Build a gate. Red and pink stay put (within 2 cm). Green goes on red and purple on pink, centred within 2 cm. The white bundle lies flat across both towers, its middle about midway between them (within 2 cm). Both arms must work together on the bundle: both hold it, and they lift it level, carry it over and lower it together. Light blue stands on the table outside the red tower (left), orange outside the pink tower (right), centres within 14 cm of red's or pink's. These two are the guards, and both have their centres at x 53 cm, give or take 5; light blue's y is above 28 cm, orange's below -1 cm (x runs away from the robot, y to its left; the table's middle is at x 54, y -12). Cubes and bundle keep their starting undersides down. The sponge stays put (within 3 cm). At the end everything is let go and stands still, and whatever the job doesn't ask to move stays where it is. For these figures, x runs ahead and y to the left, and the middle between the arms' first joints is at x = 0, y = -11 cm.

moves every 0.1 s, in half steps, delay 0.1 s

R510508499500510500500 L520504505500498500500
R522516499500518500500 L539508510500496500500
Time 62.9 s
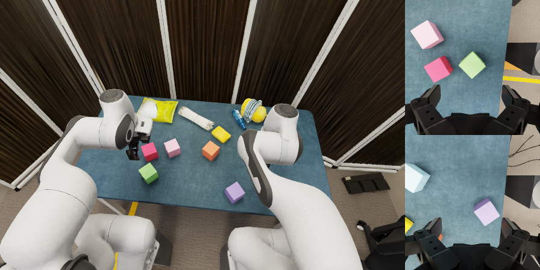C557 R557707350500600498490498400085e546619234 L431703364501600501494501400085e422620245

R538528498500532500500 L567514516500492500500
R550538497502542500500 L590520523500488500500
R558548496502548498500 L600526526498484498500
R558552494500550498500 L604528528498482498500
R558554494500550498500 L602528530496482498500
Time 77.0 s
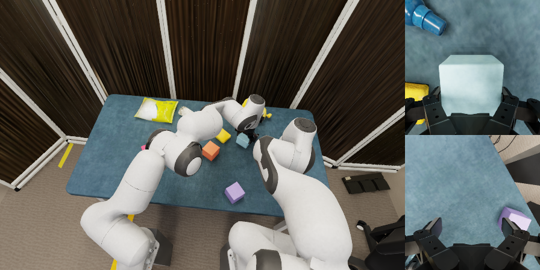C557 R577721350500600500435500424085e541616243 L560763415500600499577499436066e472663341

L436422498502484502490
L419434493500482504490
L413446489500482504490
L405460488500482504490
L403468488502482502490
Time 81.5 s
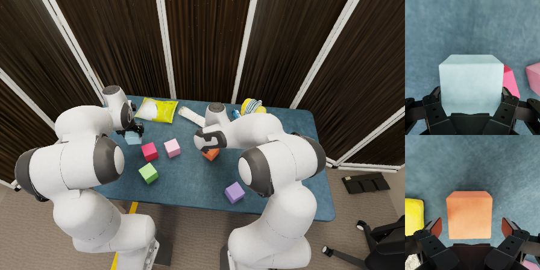C557 R511756397498600500434499425085e545622310 L406740404500600498600500509066e422615306

R502504506 L442572528504490502490
R502504506 L458582531504492502490
R502504506 L474570532502494502490
R502504506 L486564533
R502504506 L492554535504498502490
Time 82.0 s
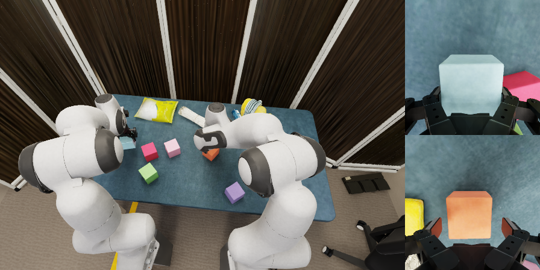C557 R511756397498600500434499425085e545622310 L397752403501600498599500516066e419618313

R500504506 L492546537
R498504506 L494542536
R498504504 L494534534
R500504502 L494530532
R500504502 L496526532504500502490
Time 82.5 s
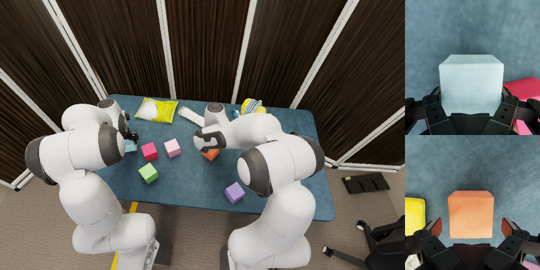C557 R511756397500600500434500425085e545622310 L397759404501600498598500518066e419620318

R500504502 L496526532
R500504502 L496526532
R500504502 L496528532
R500504502 L496524532
L496518534
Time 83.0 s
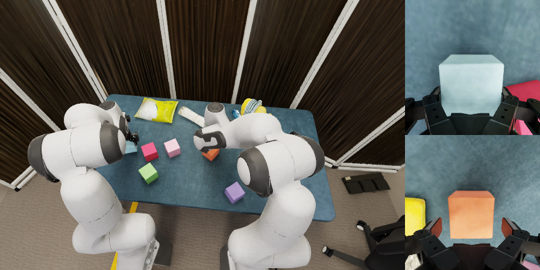C557 R511757397500600500434500425085e545622310 L396762403501600498598500519066e418621320

L498512534
L498508534
L498506534
L498506534
L498506534
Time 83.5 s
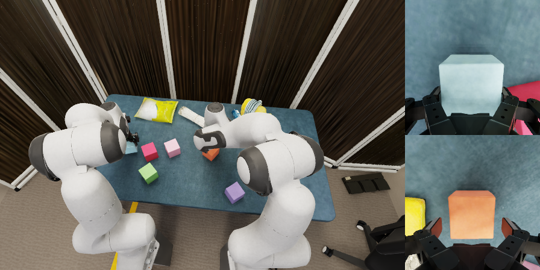C557 R511757398500600500434500425085e545623311 L396763404501600499598500519066e418622322

L498508532
L500508526
L501508518
L503504512
L502502508
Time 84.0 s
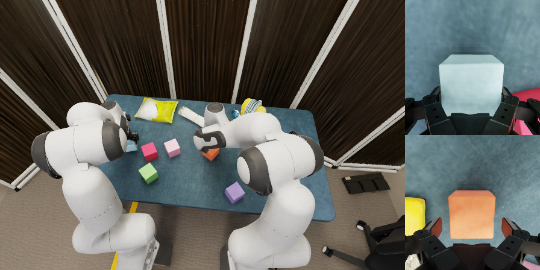C557 R511757398500600500434500425085e545623311 L396764407500600500598500518066e418623323

L502500506
L502500504
L502500504
L502500504
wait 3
R502514500 L504500492
R502528504 L505504482
R500546504 L503512486
R496562508 L503522490
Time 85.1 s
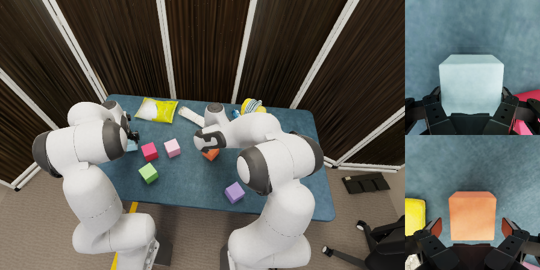C557 R511758398501600500434500425085e545623312 L396764407500600500598500518066e418624324

R495562510 L502526492
R493558512 L502526492
R493540512502500502460 L502518492500500500519
R493524512502500502460 L502512492500500500519
R491512513502500502460 L502512492500500500519
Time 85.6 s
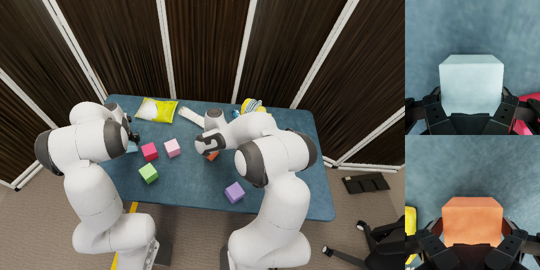C557 R512767397501600498434500425078e544627317 L396767407500600500598500518069e418625326

R493506512504500504460 L502510492500500500513
R493504510504500502460 L503490490
R495506508502500502460 L503468486
R494486504502494502460 L503442486
R496466500502488504460 L503418486
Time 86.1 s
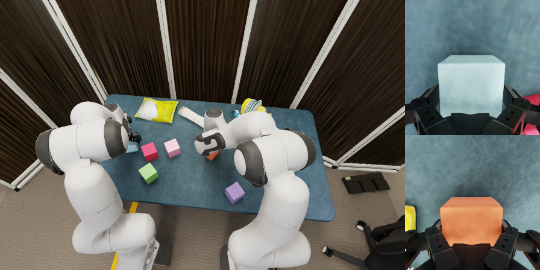C557 R511767398502600498434500424065e544627317 L396768407500600500598500518085e418625326

R484450503502474504490 L505404480
R474438502502460502490 L503398476
R460438504500452502490 L500408474
R450446505498448502490 L498420472494500502500
R444462507498446504490 L496446470494500504500
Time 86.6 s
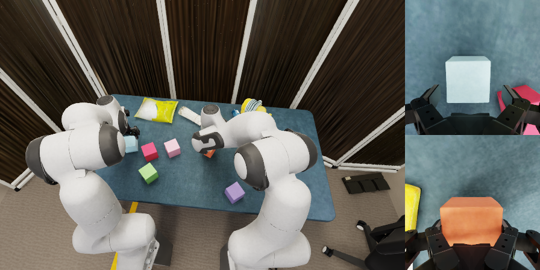C557 R507761399502600500449501414065e543626315 L397754409502600502598498517085e419620318

R441476512498446504490 L496468470494498504500
R439490514498444502490 L496484472494498504500
R437498516498444502490 L496490470492498504500
R433510518498444502490 L496492470492498504500
R435518520496446502490 L494492472494498504500
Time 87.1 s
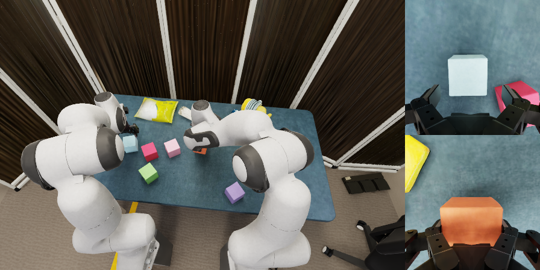C557 R496756401502600501479502402065e542626315 L397750409502600502599498516085e419618314

R449518517496458502490 L494492472494496504500
R459522517496464502490 L494492474494496504500
R467524514496468504490 L494492474494496504500
R471524512496470504490 L494492474494496504500
R473522510498472502490 L494492474494496504500
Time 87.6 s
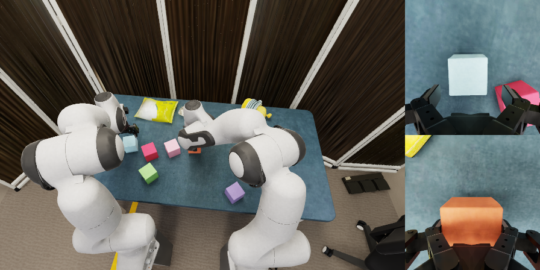C557 R488759402502600501502501400065e540629320 L397750408502600502599498516085e419618314

R479516509498480502490 L494492474494496504500
R482516507498484502490 L497490476496498502500
R486516507498484504490 L499490482
R490518507498484504490 L501490488
R490520507498484504490 L501494490
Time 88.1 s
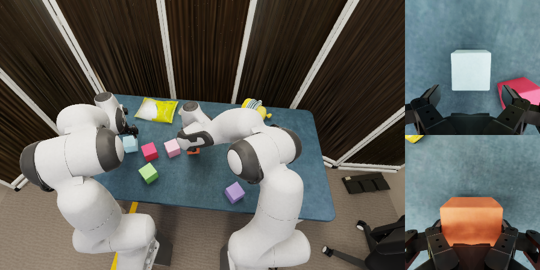C557 R486762403502600500511500401065e540632322 L396749406500600500598500517085e419618313

R490516507500488504490 L502496492
R490512507500490504490 L502498494
R490508507500492504490 L500498496
R491504509500494504490 L500498496
R491502509500494504490 L500496496
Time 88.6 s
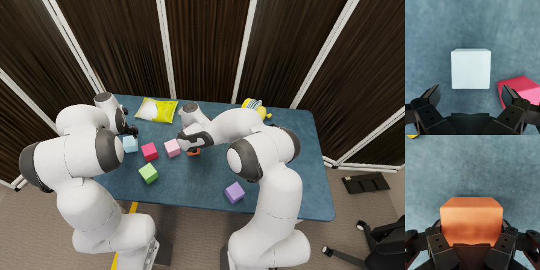C557 R486764403503600500515499401065e540633324 L396749406500600500598500517085e419618313

R490502507500494504490 L500496496
R490502507500494504490 L500496496
R490504505500494504490 L500496496
R490504505500494504490 L500498496
R490504505500494504490 L500498496
R490504505500494504490
R490502505500494504490
R490502505500496504490
R492502504
R492502504
R494500504
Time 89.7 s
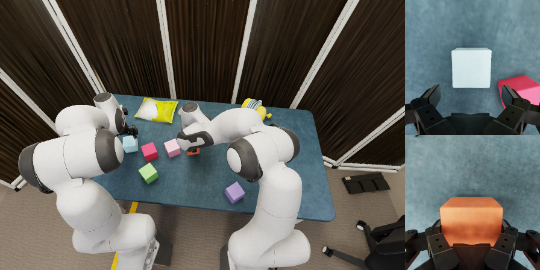C557 R486764403502600500517499401065e540633324 L396749405500600500598500517085e419617312

R494500502
R494500502
R494500502
R494500502
R494500502
R494500502
R494500502
R496502500
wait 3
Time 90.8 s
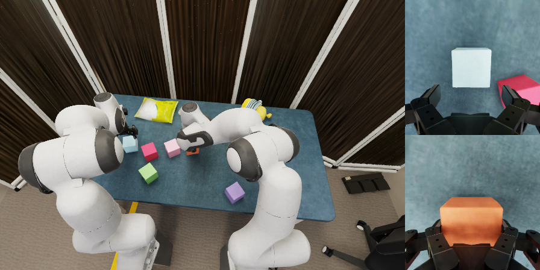C557 R485764404501600500517500402065e540634325 L396749405500600500598500517085e420617312

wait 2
R504510504 L513500485498496500500
R506522506 L524498470496490498500
R504528506 L539498450496484498500
R504528506 L550494435496480496500
R504522506500500500520 L555492422494476496500
R504514506502500500520 L557490418494476494500
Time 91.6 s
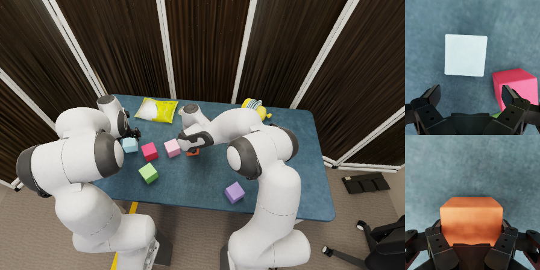C557 R485767404500600499517499401065e540635326 L402749399501600497597500525085e421616308

R504510506502500498519 L559490418494474494500
R504510504502500498514 L559490420496474494500
R508486502502498498506 L561490420496474494500
R510464497 L563490422496474494500
R512436497500492496500 L565490422496474494500
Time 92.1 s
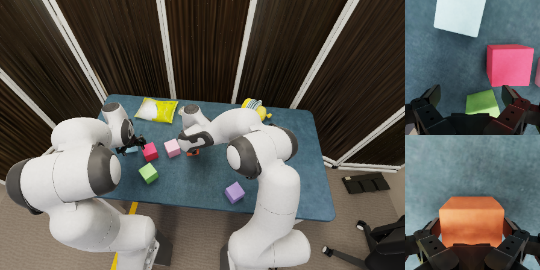C557 R485768404499600499517500401085e540635326 L411749384504600492592500540085e422613297

R511410491498486496500 L565490424496472494500
R524402474494472494500 L567494424496472494500
R533402458492462493500 L566498426496472494500
R550420437490456493500 L560516434496472494500
R561440420490452493500 L553532445496474494500
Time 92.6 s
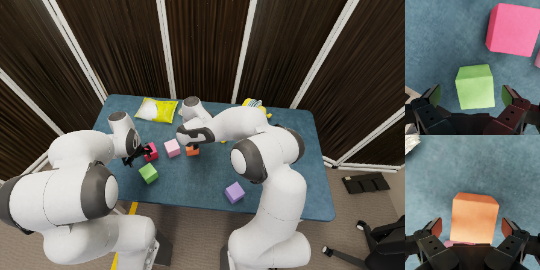C557 R486756404500600499532499405085e542631321 L422749370507599488584501554085e423611287

R570462408488450493500 L536542466496480494500
R574474399488448493500 L521546489500484496500
R576482397488448493500 L510536505502490496500
R576484397488448493500 L507526516504494498500
R576484397488450495500 L507518518504496498500
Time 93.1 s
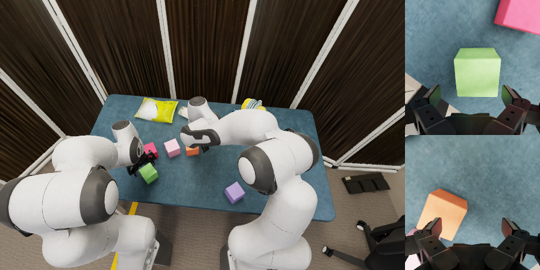C557 R495751393502600493561493421085e545624312 L426754362510598484578502562085e424611286

R576484399488450495500 L507512520504496498500
R576482399488450495500 L507510520504496498500
R576482401490448495500 L507510520504496498500
R576482401490448495500 L507510520504496498500
R576482401488450497500 L507510520504496498500
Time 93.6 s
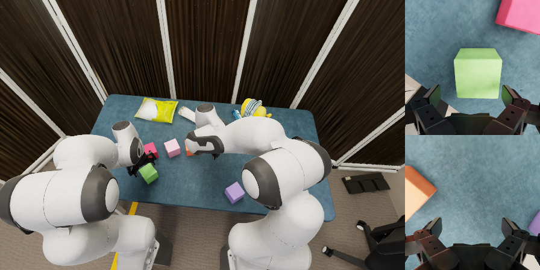C557 R505750380505599488584489447085e545618302 L426755362510598484578502563085e424611287

R576482401488450497500 L505510516
R576482403488450497500 L503506512
R574484403488450497500 L501504510
R574484405488450499500 L499500510
R574484405488452499500 L496498508
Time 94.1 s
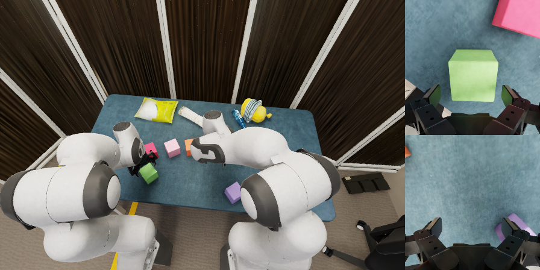C557 R516750366509598482597488479085e543614290 L427756363511598486577501564085e424612289

R574482407488452501500 L496498508
R575482409488454501500 L496498508
R573482409486454503500 L496498508
R569484410486456503500 L496498508
R565484410486456503500 L496498506
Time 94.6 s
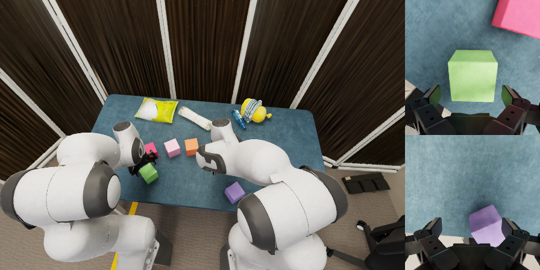C557 R527749354512597477599490512085e540612279 L428756363511598486577501564085e424612289

R559490412488458505500 L496498506
R553494417488460505500 L496498504
R540494431492472502500
R532502442492476502500
R525508450494480502500
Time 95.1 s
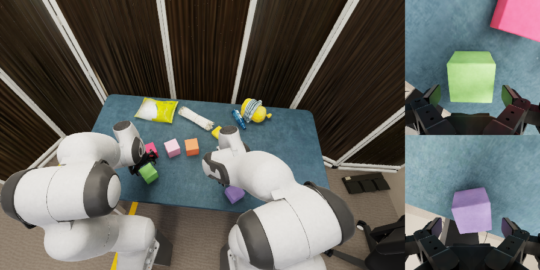C557 R536750343516595473593495537085e539612271 L428756364511598486577501564085e424612289

R521514457494482502500
R522514463494486502500
R518510471498490500500
R513512479500492500500
R511514485500494500500
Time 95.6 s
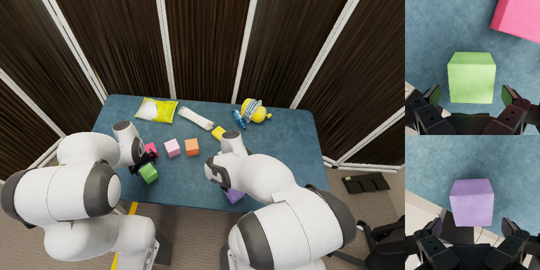C557 R539752338516594470589500546085e539612270 L427756364511598486577501564085e424612289

R509518487500494500500
R509522487500494498500
R509522489500494498500
R509518489
R507512490
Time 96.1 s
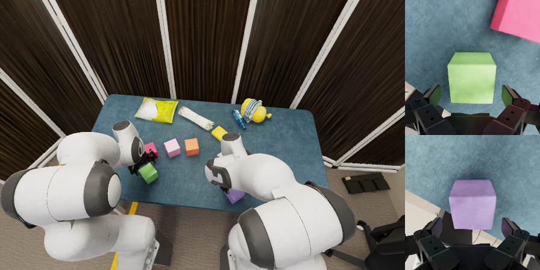C557 R539755337516594471587501549085e540612271 L427756364511598486577500564085e424612289

R509508489
R509504489
R509502491
R509502491
R509502491
R509502491
R509502491
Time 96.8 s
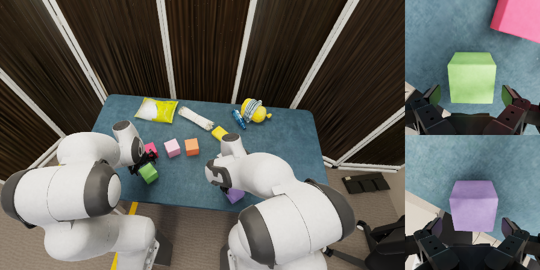C557 R539756337516594470587501550085e540612273 L427756364511598486577500564085e424612289

R509502491
R505502492
R504500494
R502498498
R502496498
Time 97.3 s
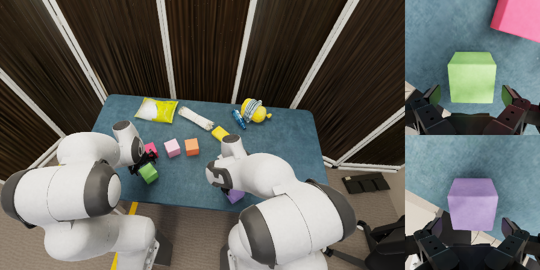C557 R540756336517594470586501551085e540612273 L427756364511598486577500564085e424612290

R502496500
R504512502502500498500 L506516500500502500500
R504528506502496498500 L510530499
R502546506 L508550502
R500562504 L506564506502504502500
R498562502 L504566508
R500556502496506500500 L502560508
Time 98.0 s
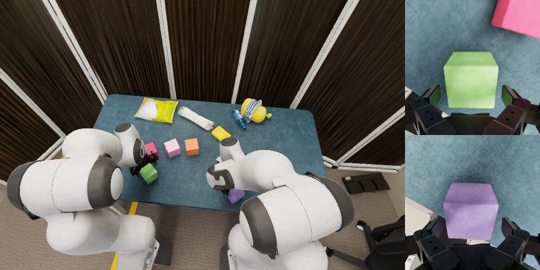C557 R540763337519594473584499555085e542612279 L428762363511598485578501563085e425613295

R500540502496506500460 L504544508504502502460
R502524506498506500460 L505528510504502502460
R501510510500506500460 L505514512504500502460
R501502514500506500460 L505506512506500502460
R503500514500506500460 L505504510506500502460
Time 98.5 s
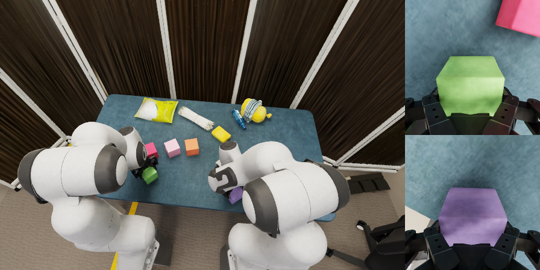C557 R540768336518594471584500555068e544613287 L428767363511598484578501563066e425614302

R503500512500506500460 L504506508506502502460
R502480508500510500460 L504486502504500502460
R502458502500514500490 L504466498
R493432508500524500490 L504440500504486502490
R487408513500532498490 L504418502504472502490
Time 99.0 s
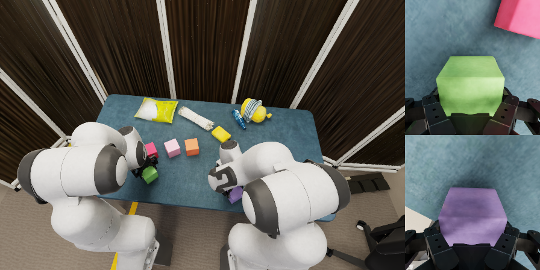C557 R540767336517594471586501552067e544613285 L428766364512598484578501563066e425614301

R472400526500536498490 L500404508504460502490
R456400535502538498490 L495400512504452504490
R440414540500542500490 L491406521504448504490
R428426542498544500490 L490414529502448504490
R421442545496546500490 L490426539502446504490
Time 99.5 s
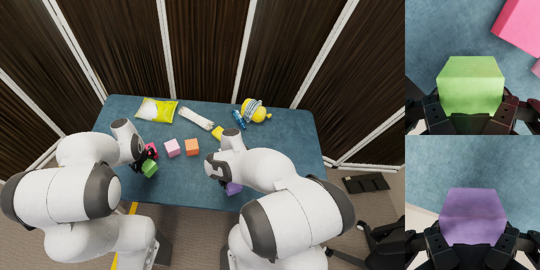C557 R535753342512595470594499533067e541612275 L429752367516598488560500580066e425611288

R415452549496546500490 L491438549500446504490
R409464552494546502490 L492452561500446504490
R405474554494546504490 L492464567500446502490
R403482554492546504490 L494476572498446502490
R403486554490546505490 L495488576498446502490
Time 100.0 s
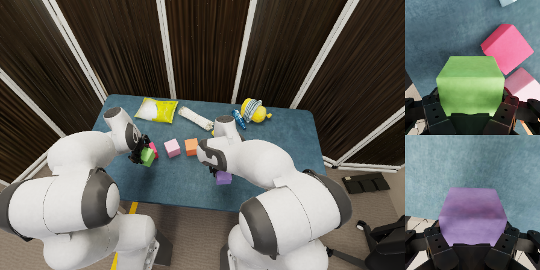C557 R523745352505595470600498508067e541612278 L427741378517598495532499595066e425611284

R401488556490546505490 L495498580496444502490
R401488556490548505490 L493506585496444500490
R401486558490548507490 L493520583498446500490
R401486558490546507490 L491530581500448502490
R401486558490546507490 L494542561500458502490
